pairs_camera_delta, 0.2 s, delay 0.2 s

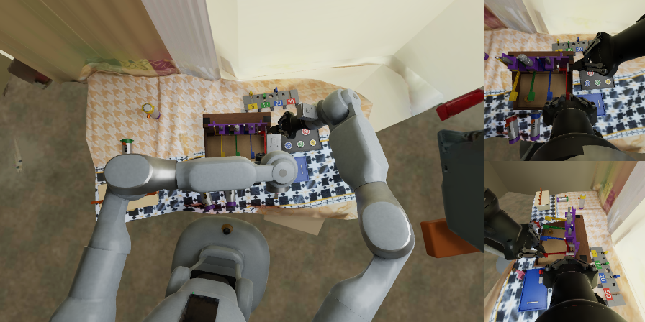R 98 -105 973, -60 14 79, -4 -99 14, 0. L 89 -21 977, 0 -15 99, 100 -3 0, 13. Camera 1082, 0 -11 -99

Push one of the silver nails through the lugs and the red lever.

R: position x=+3 y=-2 z=-5 rotation rx=+0.5 ry=+0.2 rz=+0.1 | L: position x=+0 y=+0 z=-6 rotation rx=+0.0 ry=+0.0 rz=-0.1 grip=-4
